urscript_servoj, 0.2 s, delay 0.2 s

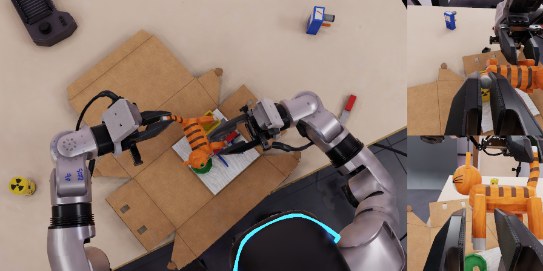R joints -30 -36 13 3 40 6 71, 257 -24 134, 0 100 2, 100 0 1, 27. L joints -72 55 -46 25 -55 10 -71, 326 46 178, 0 -95 -32, -100 0 2, 9. Camera 123 67 918, 20 -9 -98, -41 -91 0
servoj([-0.5233, -0.6277, 0.2236, 0.0486, 0.6937, 0.1032, 1.2470]) # right
rq_move(171) # right
servoj([-1.2638, 0.9581, -0.8055, 0.4408, -0.9674, 0.1822, -1.2466]) # left
rq_move(226) # left

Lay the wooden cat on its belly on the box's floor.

servoj([-0.5141, -0.6454, 0.2075, 0.0588, 0.7013, 0.1019, 1.2681]) # right
rq_move(166) # right
servoj([-1.2646, 0.9581, -0.8055, 0.4446, -0.9674, 0.1804, -1.2466]) # left
rq_move(255) # left
